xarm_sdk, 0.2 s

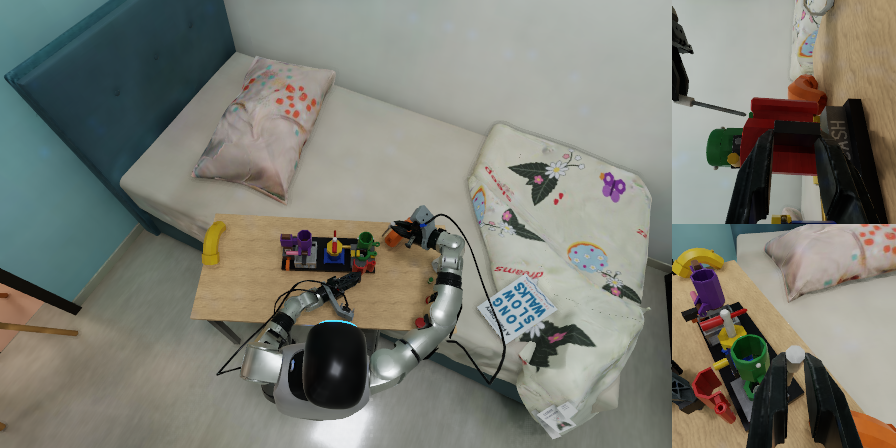R 402 -172 323, 49 81 -32, 86 -51 1, 12. L 299 -78 169, 53 -85 0, 0 0 -100, 28. Camera -105 -14 1226, 48 1 -87, 6 -100 2
right.set_servo_cartesian([402.0, -171.5, 323.3, 177.6, -71.5, 61.5])
right.set_gripper_position(131)
left.set_servo_cartesian([298.6, -77.5, 168.8, -89.9, 0.2, -148.1])
left.set_gripper_position(298)

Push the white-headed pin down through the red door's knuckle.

right.set_servo_cartesian([401.0, -170.0, 327.1, 177.3, -72.5, 62.4])
right.set_gripper_position(0)
left.set_servo_cartesian([304.0, -90.6, 169.8, -88.8, 0.7, -149.1])
left.set_gripper_position(0)
